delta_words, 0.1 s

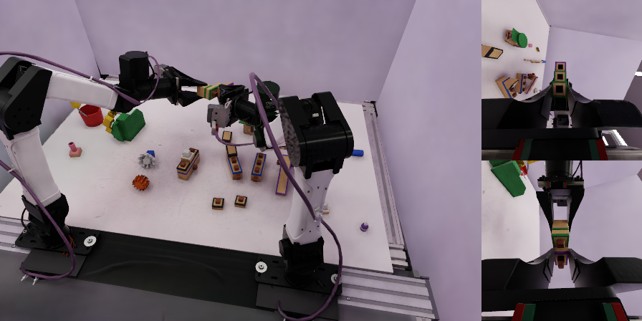R -56 502 769, -83 -2 56, 12 -98 14, 31. L -111 498 786, 85 18 50, 12 -98 16, 31. Camera 727, 0 71 70, 100 0 0

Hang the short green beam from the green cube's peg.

R right 0 tipaway 0 close 11 L left 4 away 7 ccw 2 close 12
